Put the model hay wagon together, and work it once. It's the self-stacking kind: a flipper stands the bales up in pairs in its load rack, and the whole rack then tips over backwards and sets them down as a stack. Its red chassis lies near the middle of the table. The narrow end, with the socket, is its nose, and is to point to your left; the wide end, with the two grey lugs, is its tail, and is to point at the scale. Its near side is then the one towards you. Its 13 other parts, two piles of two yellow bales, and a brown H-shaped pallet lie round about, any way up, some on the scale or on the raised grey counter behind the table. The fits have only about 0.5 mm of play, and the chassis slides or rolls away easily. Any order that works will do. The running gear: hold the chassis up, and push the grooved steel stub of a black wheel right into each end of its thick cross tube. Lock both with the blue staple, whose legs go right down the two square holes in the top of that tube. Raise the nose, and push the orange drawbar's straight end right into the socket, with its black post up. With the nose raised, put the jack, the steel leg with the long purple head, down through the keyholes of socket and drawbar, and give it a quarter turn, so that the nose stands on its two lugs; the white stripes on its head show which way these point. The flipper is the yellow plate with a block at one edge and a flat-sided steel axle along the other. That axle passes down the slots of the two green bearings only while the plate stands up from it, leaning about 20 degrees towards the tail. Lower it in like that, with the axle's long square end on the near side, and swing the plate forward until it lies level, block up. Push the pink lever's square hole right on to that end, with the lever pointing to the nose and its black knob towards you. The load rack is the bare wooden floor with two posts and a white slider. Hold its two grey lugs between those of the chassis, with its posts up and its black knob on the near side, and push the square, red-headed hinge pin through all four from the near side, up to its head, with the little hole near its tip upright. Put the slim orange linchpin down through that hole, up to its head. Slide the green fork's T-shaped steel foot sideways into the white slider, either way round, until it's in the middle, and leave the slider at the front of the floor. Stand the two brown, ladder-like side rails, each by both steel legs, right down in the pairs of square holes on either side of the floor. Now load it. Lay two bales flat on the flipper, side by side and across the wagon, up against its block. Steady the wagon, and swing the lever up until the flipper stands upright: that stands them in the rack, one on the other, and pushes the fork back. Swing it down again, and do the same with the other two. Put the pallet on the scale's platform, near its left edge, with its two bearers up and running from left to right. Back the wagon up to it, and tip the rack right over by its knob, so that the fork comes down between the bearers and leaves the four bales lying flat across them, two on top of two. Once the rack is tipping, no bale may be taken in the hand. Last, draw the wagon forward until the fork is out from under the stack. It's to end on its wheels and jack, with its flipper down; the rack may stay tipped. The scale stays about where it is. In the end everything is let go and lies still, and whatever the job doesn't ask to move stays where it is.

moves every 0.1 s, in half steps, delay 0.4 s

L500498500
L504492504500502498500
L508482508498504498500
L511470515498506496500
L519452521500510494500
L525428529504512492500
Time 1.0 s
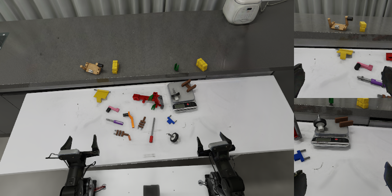C558 R568701327487534593598492517099 L425690322494512599600500506099

L528414539507512488500
L534412550505514486500
L539412562505514484500
L547414572505516484500
L554416585505516484500
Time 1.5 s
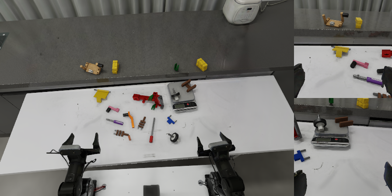C558 R568701327487534593598492517099 L428687325500518598600499500099

L562422593503516484500
L571432602503516484500
L579444608503516484500
L589454610503516482500
L597464611505516482500
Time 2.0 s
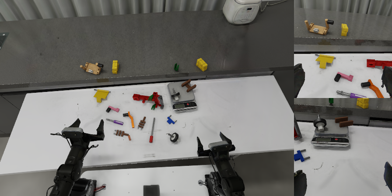C558 R568701327487534593598492517099 L436677338511521597599492491099

L605476607505516484500
L609484599507516486500
L612492591509516486500
L610498581509516486500
L609500571509514484500
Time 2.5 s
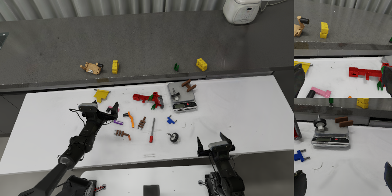C558 R568701327487534593598492517099 L455678361524529593596482481099

L605498561511512486500
L598492551513512487500
L584484542513510487500
L570474533513508485500
L559460525515506485500
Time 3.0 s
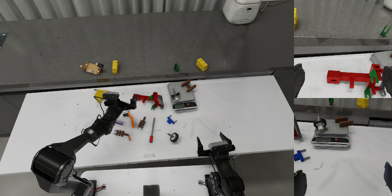C558 R568701327487534593598492517099 L475692377534534588593478472099

L543446518517504487500
L529430511519504487500
L522422509519502487500
L518418509519502487500
L518418509517502489500
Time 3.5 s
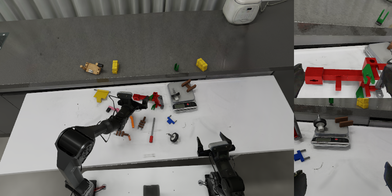C558 R568701327487534593598492517099 L486702383538536585592476469099

L516418509517502489500
L516420509517502489500
L512430505514500491500
L508450500510500492500
L504472500506500496500
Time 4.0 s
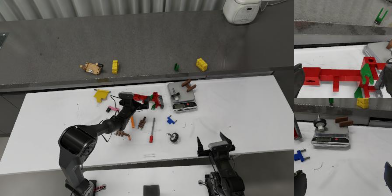C558 R568701327487534593598492517099 L488702384539534586592475468099

L500488500
L498494502
hold
L498514496496500502460
L496532490492500506460
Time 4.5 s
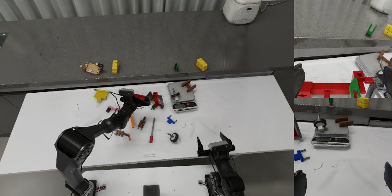C558 R568701327487534593598492517099 L490694384541528587590473466099

L491560482486500509460
L487588475479500515469
L487592475477500515482
L491598482477500515494
L493596486479502515500
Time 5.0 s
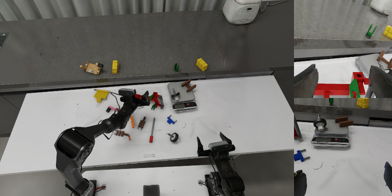C558 R568701327487534593598492517099 L489694384540528587590473467059

L493590488481502513500
L494582494483502511500
L494570500488500509500
L496560502490500508500
L496544504492500506500
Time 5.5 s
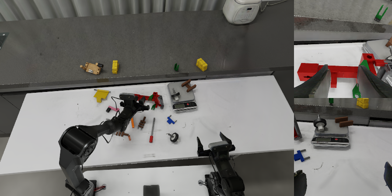C558 R568701327487534593598492517099 L488706382538538584592475470034

L498534508494500504500
L500532508
L500534508
L498534508
L498530508
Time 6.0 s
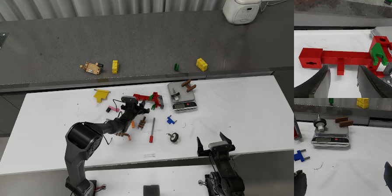C558 R568701327487534593598492517099 L488715382537544582593477471034

L498524506
L496520502
L494518500
L494516500
L494518500
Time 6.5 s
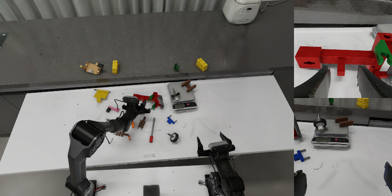C558 R568701327487534593598492517099 L489718383537545582593477471034

L494518500
L494514500
L496510500
L498506498
L498504498
hold
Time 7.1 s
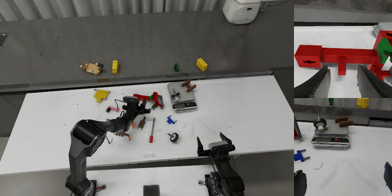C558 R568701327487534593598492517099 L489719383537545581593478470034

hold
L508508508
L513514517502500500500
L515514519
L511510519
L507504518
L505500518
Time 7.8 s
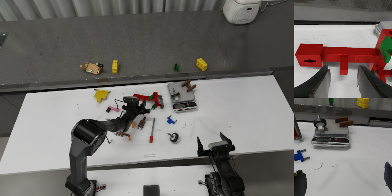C558 R568701327487534593598492517099 L489721385537546581593478471034

L505498514
L505498514
L507498516
L507498516
L506496510
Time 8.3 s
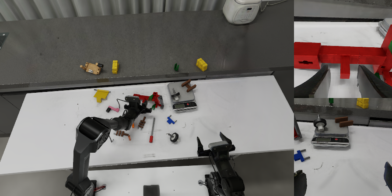C558 R568701327487534593598492517099 L491725387536547581593478471034

L504494506
L504490504
L504488504
L504488506504498498466
L504488504504498498466
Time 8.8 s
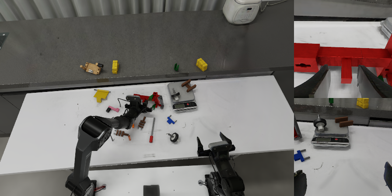C558 R568701327487534593598492517099 L492726389536547581593478471034

L502488504504500498481
L500492504502498498488
L500492504502498498488
L500492502502500498488
L500492504
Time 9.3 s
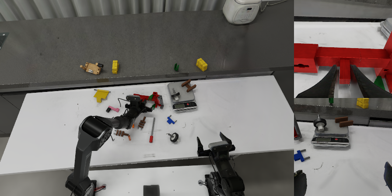C558 R568701327487534593598492517099 L492726389536546581593478471012

L500492502
L502494502
L502494502
L502494502
L502494502
L502494502
L502494502
L500494502
L502496502
L502496500
L502494500
L500496500
L500496502
L500496500
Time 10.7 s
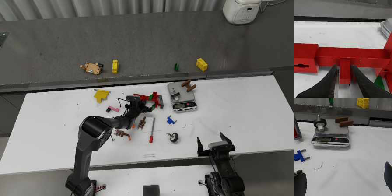C558 R568701327487534593598492517099 L492726389536546581593478471012

hold
L500484502
L500470502500500500490
L502468502494498500490
L502464504488498499490
L504462508484498499490
L504462508482498499490
L502464508482498499490
L500468504480498499490
L498472500478498499490
L498472498478498499490
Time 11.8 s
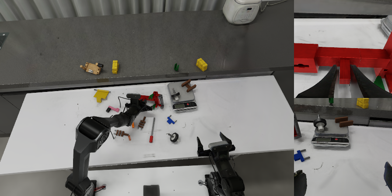C558 R568701327487534593598492517099 L492724389536554576593477473012

L496474494476498499490
L496474492478498501490
L494476490476498501490
L493478488476498503490
L493480486476498503490
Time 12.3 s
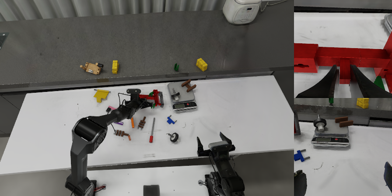C558 R568701327487534593598492517099 L492722389534567566594475478012

L491480482476498503490
L489482477474498505490
L487484475474498505490
L485486473472498505490
L483486471472498505490
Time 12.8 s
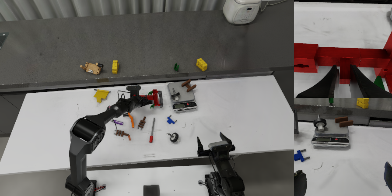C558 R568701327487534593598492517099 L490721387531577556595475483012

L484488467470498507490
L484490463468496506490
L482494459466496508490
L478498455466496508490
L474504453463498510490
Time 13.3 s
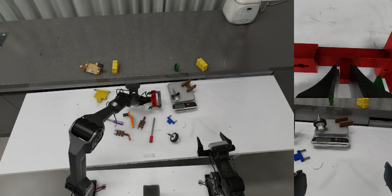C558 R568701327487534593598492517099 L488720384527586544596477487012

L474508451461498510490
L480510457468498508490
L482512455470498509490
L482512455472498509490
L482512453470498509490
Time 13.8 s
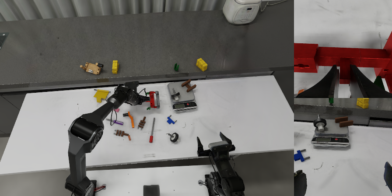C558 R568701327487534593598492517099 L485717381522592532598479492012

L480516453470498509490
L480518453470498509490
L482518453472498509490
L486516457474500507490
L488512459478500505490
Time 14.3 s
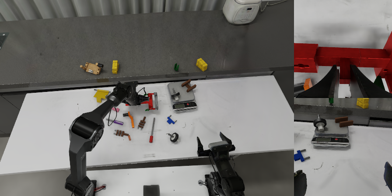C558 R568701327487534593598492517099 L483717378519595524598482495012

L490508461480500505490
L490508461480500505490
L490508461480500505490
L490508461480500505490
L492508466482500503490
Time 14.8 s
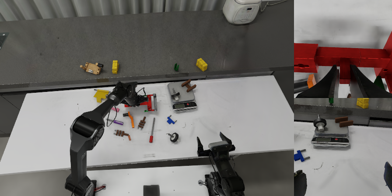C558 R568701327487534593598492517099 L482719377517596520599483497012

L493506472486500503490
L495504478488500501490
L499502486492500502490
L500502492
L500502496
L500502496
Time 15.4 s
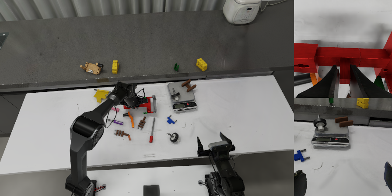C558 R568701327487534593598492517099 L480719374515598515599485497012

L500504496
L500504498
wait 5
L504510496500500498508
L508520494
L508524500500498502500
L506522510500496506500
L507516516500496508500
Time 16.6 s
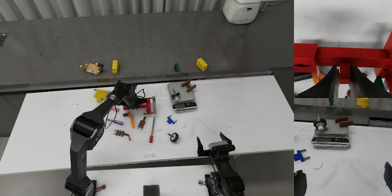C558 R568701327487534593598492517099 L480719373515598512599485498012

L507508522502496510500
L505508518501498512500
L500508510502500510500
L498512510502500510500
L498516510499500512500
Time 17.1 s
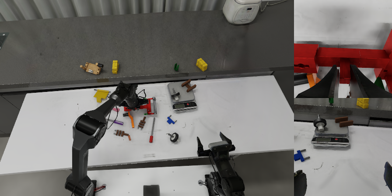C558 R568701327487534593598492517099 L482723375513598512599487502012

L497518514499498514500
L496518510499500512500
L496516502500502510500
L494514498500502508500
L494512496500504508500
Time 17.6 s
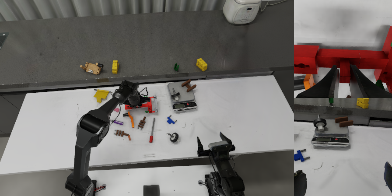C558 R568701327487534593598492517099 L482723378509599512599491505012

L494512496498504506500
L496512496498504506500
L494512496498504506500
L494512496498502506500
L494510494
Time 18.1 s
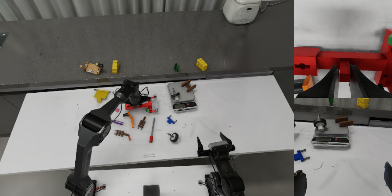C558 R568701327487534593598492517099 L483723379507599513600492505012

L494510494
L496510494
L496510496
L496508496
L498504496
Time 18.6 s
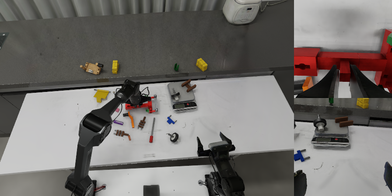C558 R568701327487534593598492517099 L483723379506599514600493505012

L500502496
hold
hold
hold
L500502498500502500514
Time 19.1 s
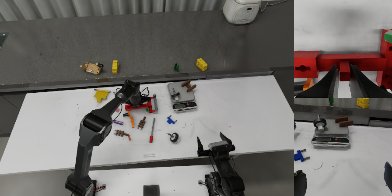C558 R568701327487534593598492517099 L482724379505599513600494505013

L500502498500502500514
L500498500500500498508
L502492504
L502492504
L502492504
L500492504
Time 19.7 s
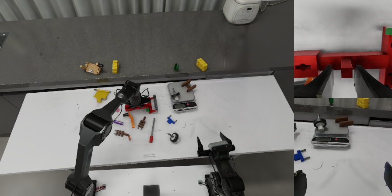C558 R568701327487534593598492517099 L482725378504599512600495504026

L500492504
L500494504
L502494504
L502494502
L502494502
L502494502
L502496502
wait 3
R500498500
R498490500498500500500
R496480502494498500500
R496466506490498498500
R494448510488498499500
R489434516488496499500
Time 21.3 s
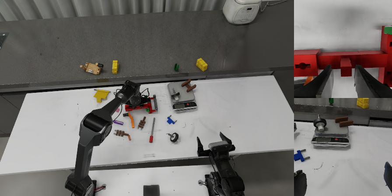C558 R568701327487534593598492517099 L482725378505599512600495504026

R487428523486494497500
R482424531482492497500
R478424541480492497500
R476424551478492497500
R473428563476492495500
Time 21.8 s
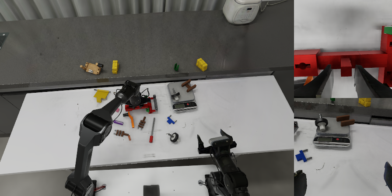C558 R567695329486542590598492519099 L482725378505599512600495504026

R470434573476492495500
R468440583474492495500
R466450590474492495500
R459460596474492495500
R455472598476490495500
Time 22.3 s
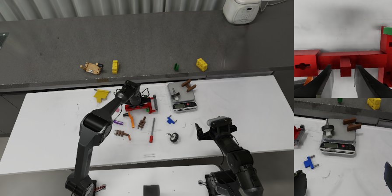C558 R562681338482556581596493526099 L482725378505599512600495504026

R453484598476490495500
R451494594478490493500
R452500590478490495500
R454506582480492495500
R457510572482492495500
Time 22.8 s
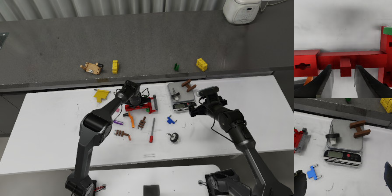C558 R555676359481572566594495533099 L482725378505599512600495504026

R461512562484492495500
R464508550488494495500
R468504539490494498500
R475494527492494498500
R483484515496496498500
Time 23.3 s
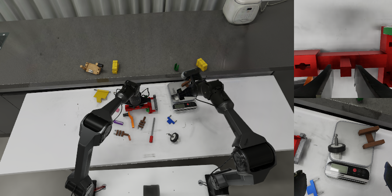C558 R544685382482585550592497539099 L482725378505599512600495504026

R492470504
R498458492
R501450486
R503446484
R505448484
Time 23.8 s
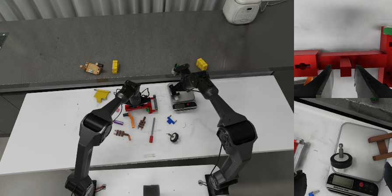C558 R538694391482589542590498543099 L482725378505599512600495504026

R505448484
R505452486
R502464492
R502482496
R500496498
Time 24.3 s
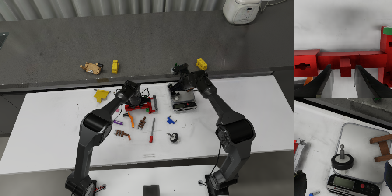C558 R538693390482589541590498543099 L482725378505599512600495504026

hold
hold
R500516502494500500474 L496482500
R502532502490500498474 L494464500502498500500
R504560502482500495487 L494450496
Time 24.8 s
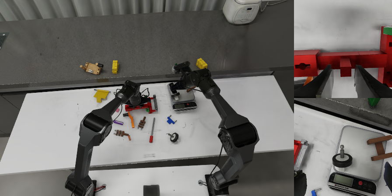C558 R538688389482588543590498543099 L482725378505599512600495504026

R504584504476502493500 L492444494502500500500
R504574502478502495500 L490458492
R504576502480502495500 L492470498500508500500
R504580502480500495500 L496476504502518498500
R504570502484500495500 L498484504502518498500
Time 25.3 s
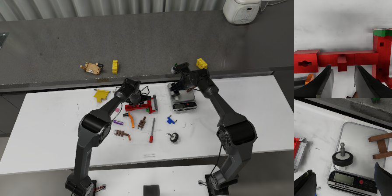C558 R538692389483591539590498543074 L483719379506599514600493503026

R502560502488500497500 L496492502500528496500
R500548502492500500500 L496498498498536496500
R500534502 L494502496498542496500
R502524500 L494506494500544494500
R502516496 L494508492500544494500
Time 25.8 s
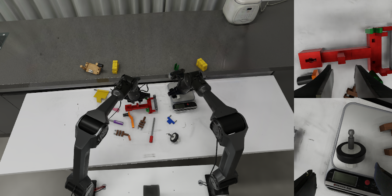C558 R538708389487596526590500544074 L482712379510598516599491494026

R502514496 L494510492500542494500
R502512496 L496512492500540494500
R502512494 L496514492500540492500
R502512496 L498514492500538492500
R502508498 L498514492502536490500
